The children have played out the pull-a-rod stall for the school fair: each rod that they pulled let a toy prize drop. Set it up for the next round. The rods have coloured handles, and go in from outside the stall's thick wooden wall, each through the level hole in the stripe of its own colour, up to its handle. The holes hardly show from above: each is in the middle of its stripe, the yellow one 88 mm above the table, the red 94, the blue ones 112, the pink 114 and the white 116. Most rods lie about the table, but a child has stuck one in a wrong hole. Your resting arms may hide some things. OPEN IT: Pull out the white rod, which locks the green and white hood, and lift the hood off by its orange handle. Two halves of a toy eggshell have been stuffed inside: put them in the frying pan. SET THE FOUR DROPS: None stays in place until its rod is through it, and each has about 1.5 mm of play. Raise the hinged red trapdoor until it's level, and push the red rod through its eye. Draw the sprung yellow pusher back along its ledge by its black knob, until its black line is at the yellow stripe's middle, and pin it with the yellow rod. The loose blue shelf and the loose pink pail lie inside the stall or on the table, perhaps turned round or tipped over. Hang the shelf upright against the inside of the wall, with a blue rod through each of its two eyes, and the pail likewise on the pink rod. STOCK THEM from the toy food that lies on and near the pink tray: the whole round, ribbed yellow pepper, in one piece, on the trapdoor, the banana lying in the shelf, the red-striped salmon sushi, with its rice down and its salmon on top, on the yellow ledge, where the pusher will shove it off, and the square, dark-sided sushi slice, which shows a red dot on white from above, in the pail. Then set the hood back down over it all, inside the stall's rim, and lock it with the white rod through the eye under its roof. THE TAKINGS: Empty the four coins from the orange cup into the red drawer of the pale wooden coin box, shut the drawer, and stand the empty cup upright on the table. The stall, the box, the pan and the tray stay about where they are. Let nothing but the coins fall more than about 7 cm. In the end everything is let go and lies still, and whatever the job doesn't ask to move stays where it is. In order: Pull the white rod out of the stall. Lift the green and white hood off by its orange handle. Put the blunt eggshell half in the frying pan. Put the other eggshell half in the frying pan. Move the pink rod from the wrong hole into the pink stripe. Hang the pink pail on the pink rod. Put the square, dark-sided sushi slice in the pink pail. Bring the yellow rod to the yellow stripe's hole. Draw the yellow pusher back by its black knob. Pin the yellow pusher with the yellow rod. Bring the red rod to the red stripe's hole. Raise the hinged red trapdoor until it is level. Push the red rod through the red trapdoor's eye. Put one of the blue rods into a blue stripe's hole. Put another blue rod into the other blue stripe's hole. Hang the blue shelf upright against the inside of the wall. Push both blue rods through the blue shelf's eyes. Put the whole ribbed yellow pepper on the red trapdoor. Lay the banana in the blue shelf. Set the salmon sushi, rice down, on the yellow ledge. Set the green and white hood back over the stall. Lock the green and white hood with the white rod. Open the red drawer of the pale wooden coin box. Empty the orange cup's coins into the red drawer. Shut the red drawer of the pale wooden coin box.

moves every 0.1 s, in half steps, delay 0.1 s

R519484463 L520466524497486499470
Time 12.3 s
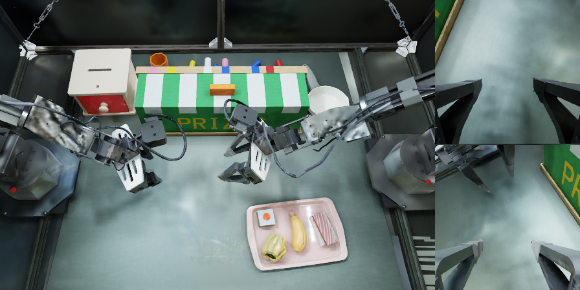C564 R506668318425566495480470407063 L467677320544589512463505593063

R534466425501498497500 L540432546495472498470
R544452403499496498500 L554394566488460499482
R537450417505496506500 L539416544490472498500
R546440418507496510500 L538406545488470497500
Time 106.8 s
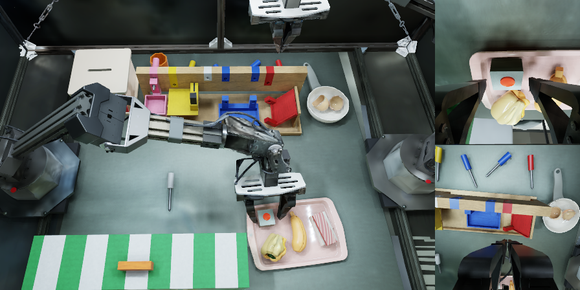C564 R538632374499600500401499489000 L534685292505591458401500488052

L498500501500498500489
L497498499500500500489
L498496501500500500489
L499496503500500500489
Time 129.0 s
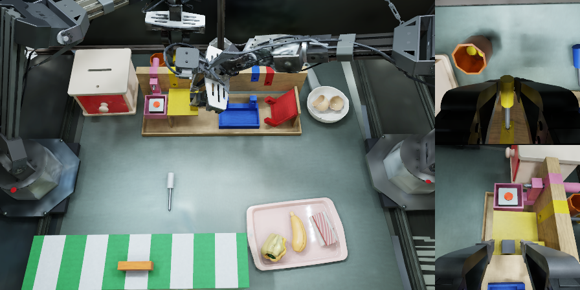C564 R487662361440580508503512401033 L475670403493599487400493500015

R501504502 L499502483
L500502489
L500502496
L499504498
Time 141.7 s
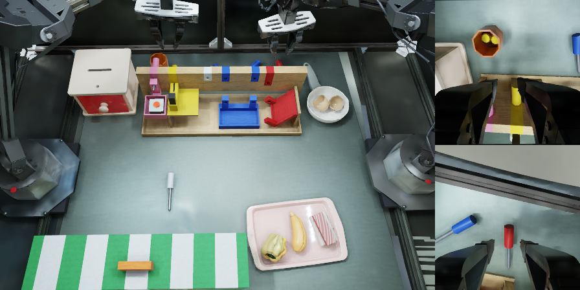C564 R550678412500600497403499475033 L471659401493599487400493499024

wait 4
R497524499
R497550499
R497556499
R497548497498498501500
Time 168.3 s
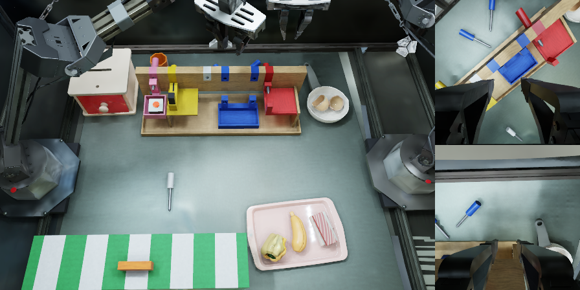C564 R552658409499599487400499500024 L511635379516599505417510556032

R509500509 L429518591477392502500
R509500509 L443554593477398502500
R505502506 L457586596479404503500
R504502505 L484622582484432503500
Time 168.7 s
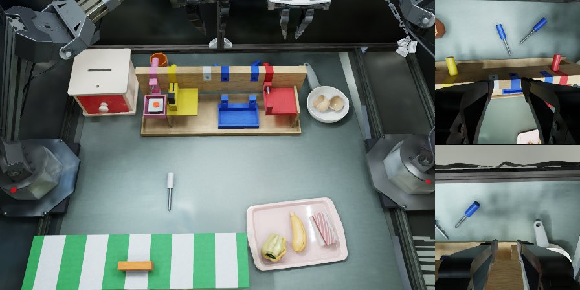C564 R553658409499599487400499499024 L501636393515599502401515498032

L500646564488458503500
L511660543493476503500
L512662532495484502500
L513632518497492503500
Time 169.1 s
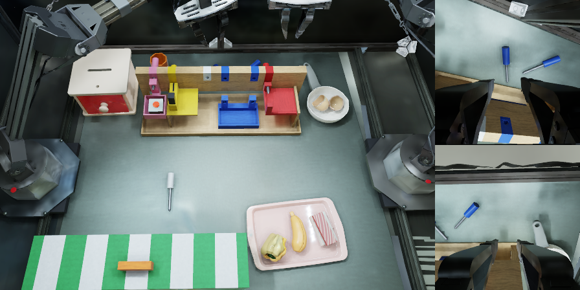C564 R553658410499599488400499500024 L502661406515599500407514465032

L513602509501496502500
L503560503
L497532499
L496516495
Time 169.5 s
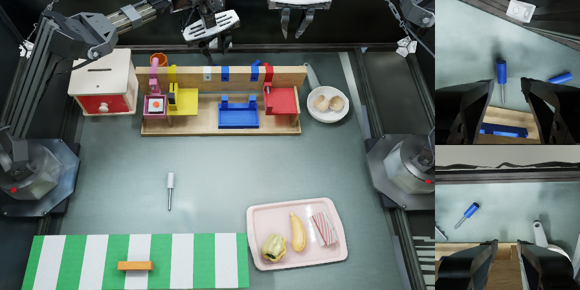C564 R553658410499599488400499500024 L504675409516599501408515463032

L496514495
L495512494
L494512496
L496506495
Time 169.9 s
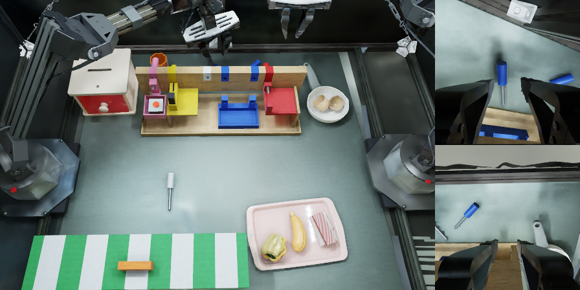C564 R553658410499599488400499500024 L504676409515599501408515463032

L498506496
L498502496
L497504499
hold
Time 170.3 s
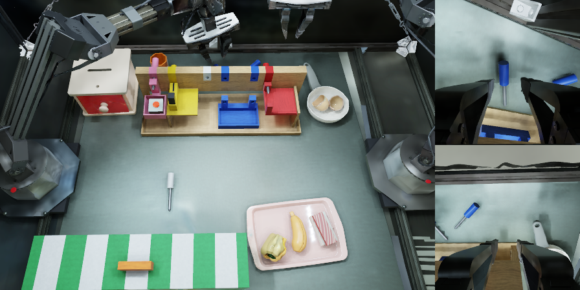C564 R553658410499599488400499500024 L504677408514599501408514463032

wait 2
L502524499
L505548498500504500500
L505554498
L509546496
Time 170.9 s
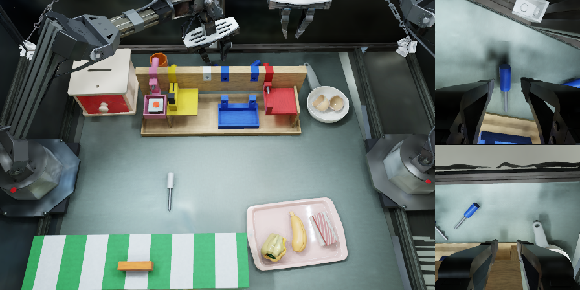C564 R553658410499599488400499500024 L504681408514599501408513462032

L506534499
L503532501500500500500
L499518503
L501508502
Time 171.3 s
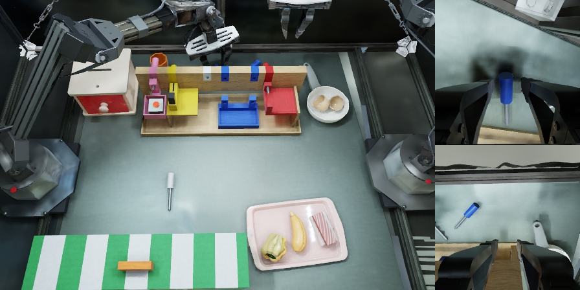C564 R553658410499599488400499500024 L504688408514599501408513463032

L501504502
L498506501
L499506503
L501504502
L498508501
L498508501
L501504502
L499506503
L498506501
L498506501
L500506500
L499506503
L503496503
L507484501501502497500
L506484504503502497468
L506486504503500497468
L506484504503500497482
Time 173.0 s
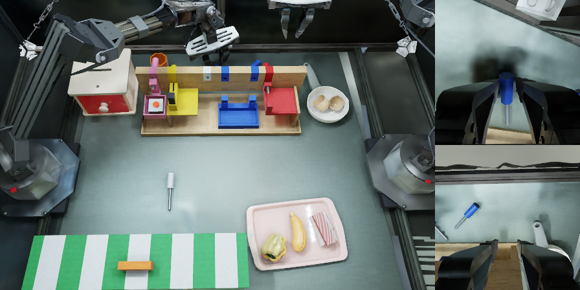C564 R553658410499599488400499500024 L504688408514599500408513463018

L506484504503502497486
L505484502501502497486
L505484502501500497486
L502462504
L497434503503500497490
L504404500497516475490
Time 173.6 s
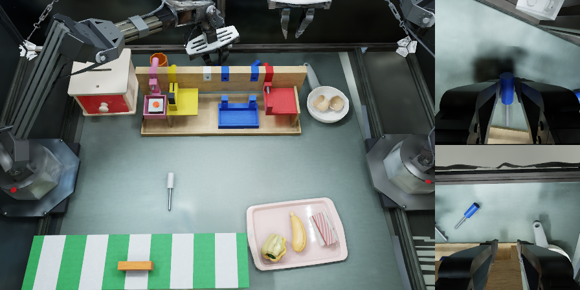C564 R553658410499599488400499500024 L504687408513599500408512463016

L515384495489532457490
L517382503492538442490
L515384515495536434490
L516400530503530429490
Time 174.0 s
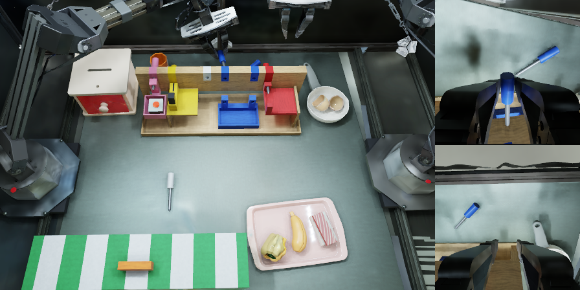C564 R553658410499599488400499500024 L508669406537592491408535482016

L519416533510528425490
L512464532512514440490
L503498527514504452490
L502516499506498473490
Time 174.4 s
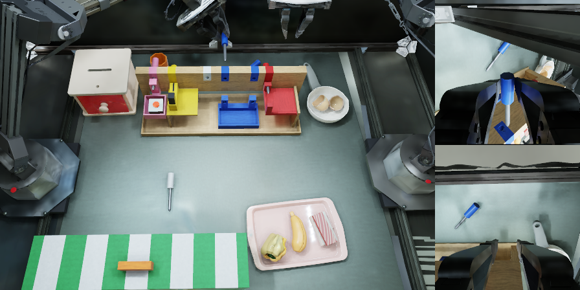C564 R553658410499599488400499500024 L510659411565574486425566499016

L500516476500496489490
L501502478
L503494488
L504490494
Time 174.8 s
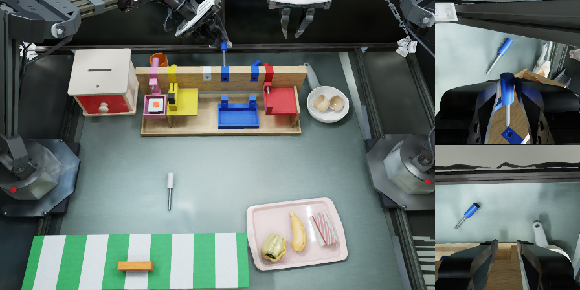C564 R553658410499599488400499500024 L510663409572568489432573499016

L502490499
L502488499
L502492499
L501494497
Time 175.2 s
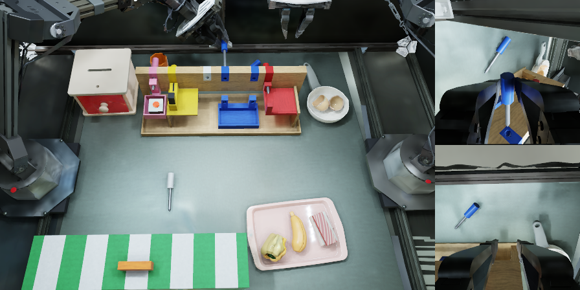C564 R553658410499599488400499500024 L510662409573567489432574500016

L498500501
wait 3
L507498486500502500490
L511502471500504500490
L510502469
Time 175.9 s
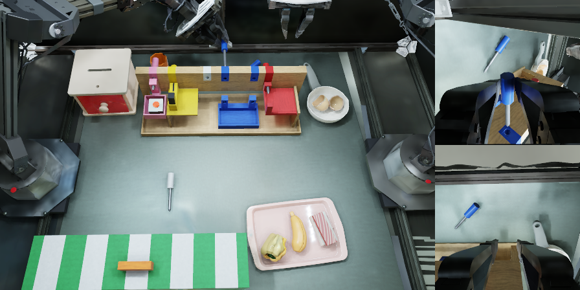C564 R553658410499599488400499500024 L510662408573567489432574500016

L507500473
L503502481
L501502488
L502502484
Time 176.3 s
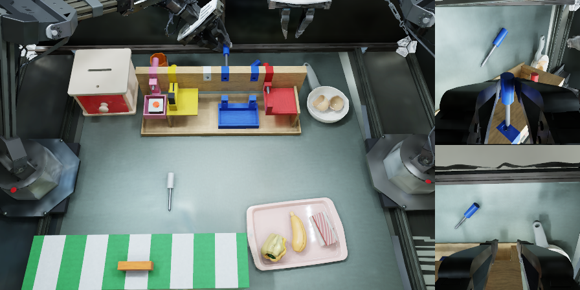C564 R553658410499599488400499500024 L511662405573567488433574501016

L503502483
L504502479498504501490
L505504476
L501504478
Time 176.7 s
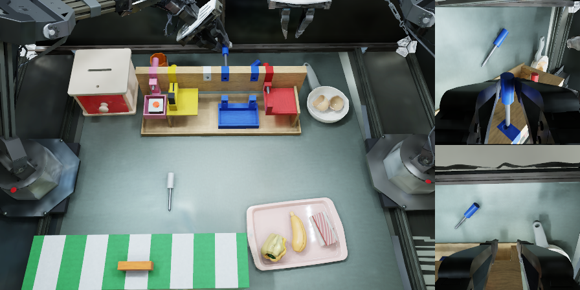C564 R553658410499599488400499500024 L510662404574567490433574500016

L498502481498502501490
L499502487
L501500493
L500502496
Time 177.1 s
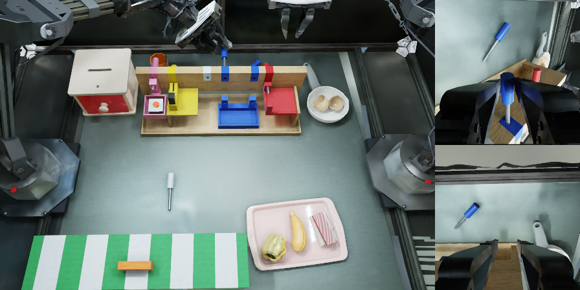C564 R553658410499599488400499500024 L510662402573567488432574500016

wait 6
L501500493
L501500487
L501500482
L502500479
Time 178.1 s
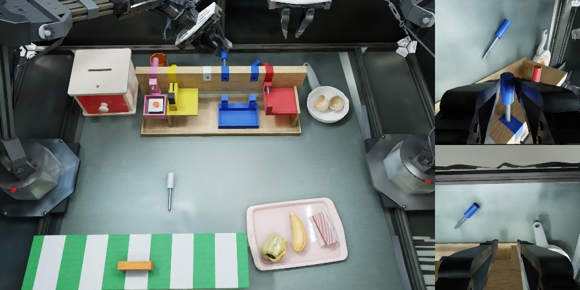C564 R553658410499599488400499500024 L510662400573567488432574500016

L501500487
L501500493
hold
hold
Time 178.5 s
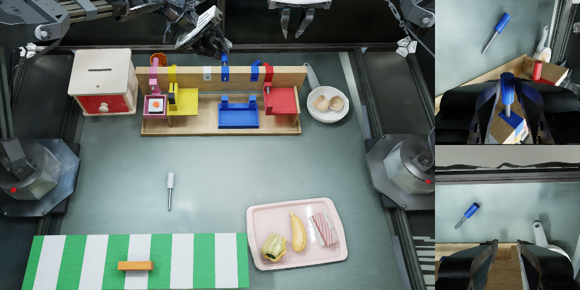C564 R553658410499599488400499500024 L510662398573567488432574500016

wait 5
L501498502500498500514
L501500502500498500509
L500498500500500500506
hold
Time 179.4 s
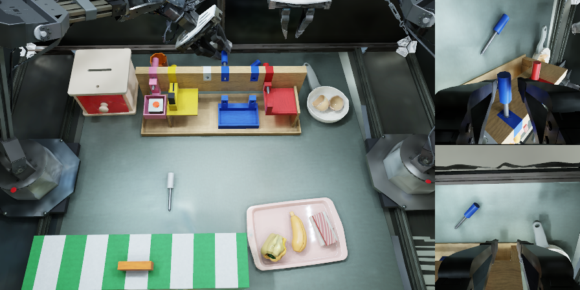C564 R553658410499599488400499500024 L510662398573567488433574501024

hold
L498504501
hold
L499504503
L494510536500498500500
L492518569500496500500
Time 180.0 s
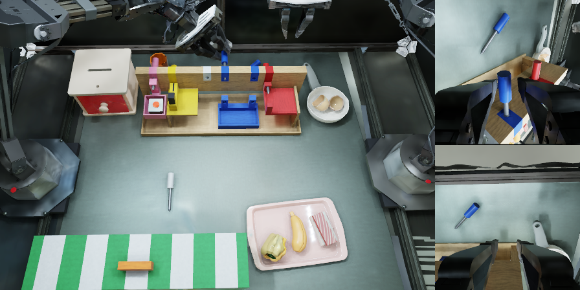C564 R553658410499599488400499500024 L510662398573567488432574501024

L485528579
L477532576
L477528537
L480522500
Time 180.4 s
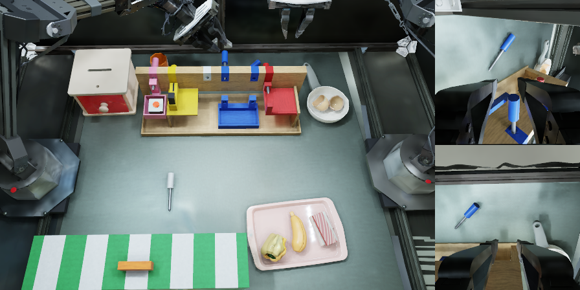C564 R553658410499599488400499500024 L508665408573567489432574499024

L497514473
L507502462502504499500
L511492462
L510490463
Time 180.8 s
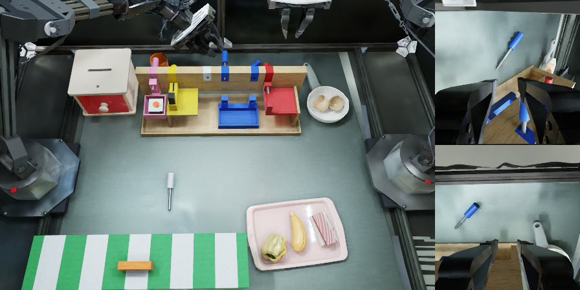C564 R553658410499599488400499500024 L506668405573568489432573499024

L503490472
L501492473
L506494475
L507496481
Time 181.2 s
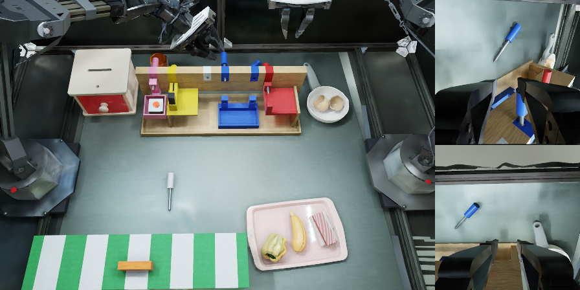C564 R553658410499599488400499500024 L506666402573567489432574499024

L506498489
L502498495
L504498494
L502500495
L504500494
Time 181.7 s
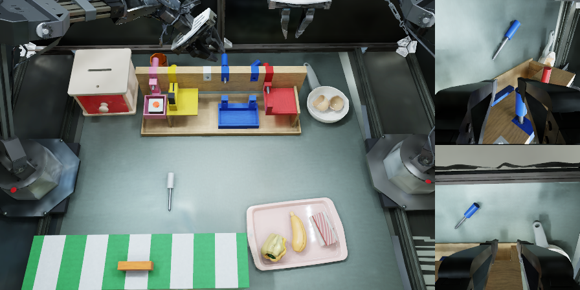C564 R553658410499599488400499500024 L507666401573567489432574500024

L502498495
L502498495
hold
hold
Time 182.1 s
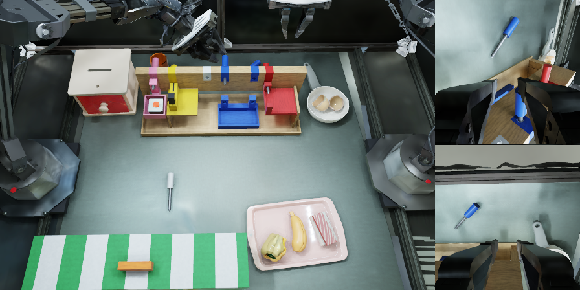C564 R553658410499599488400499500024 L507666399573567488432574501024

L498498505
L497500503
L497500503
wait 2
L499498494
L500498485
L500496480
L504498474
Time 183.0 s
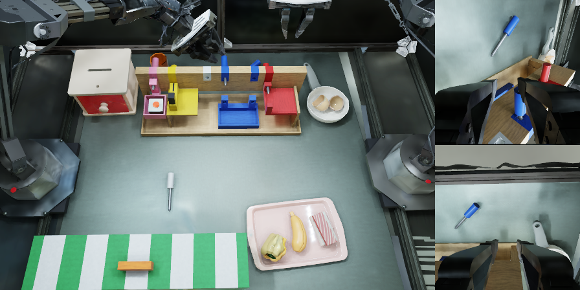C564 R553658410499599488400499500024 L507666399573567489432574500024

L504500480
L503502488
L502502495
L501502497
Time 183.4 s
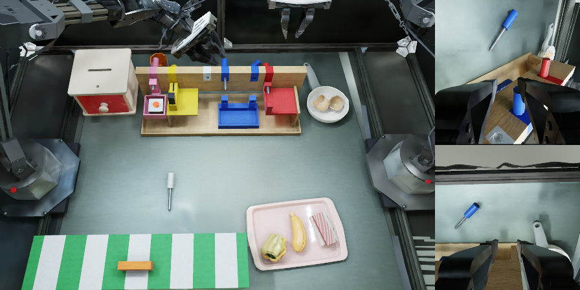C564 R553658410499599488400499500024 L507665396573567489433574500024

hold
L503502497
hold
L503504497
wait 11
R467530504504528498508 L489476525500498500500
R428556506507558497508 L478450549502496499500
R402582507509582496505 L475438546500498500500
R392590503510590498500 L473436538
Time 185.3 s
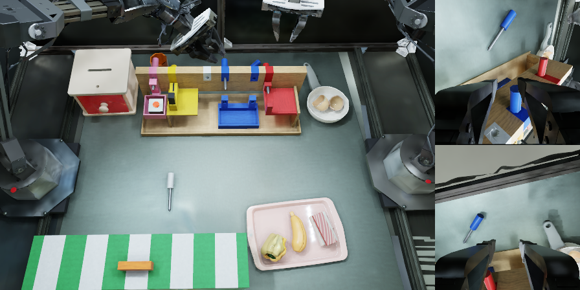C564 R547664411498600490403501526031 L506662398573568487432573500024

R417576506509580500500 L480452524
R445558509507566501500 L492464517
R473528512507538501500 L496476515
R486510508504514500500 L498478514
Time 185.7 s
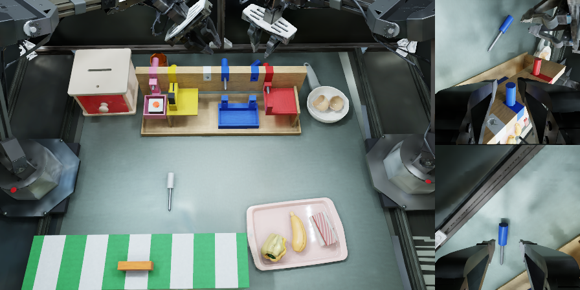C564 R535677412496600496426500568031 L504658400572568487431573500024

R492502501 L498476514
R491498500 L497476517
R493498499 L498482514
R493496499 L496490511
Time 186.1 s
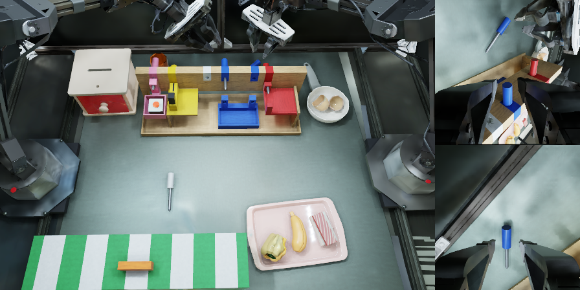C564 R535678413496600497429499571031 L504657400573568487432573500024

R496498500 L498496505
R496498500
hold
hold
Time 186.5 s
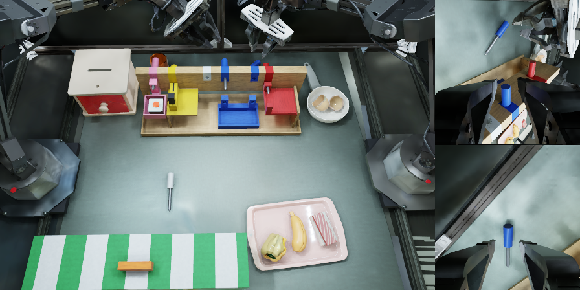C564 R534678413496600498429498570031 L503655402573567489432574500024

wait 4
R504530494
R507560490497500499500
R508570488
R508560490
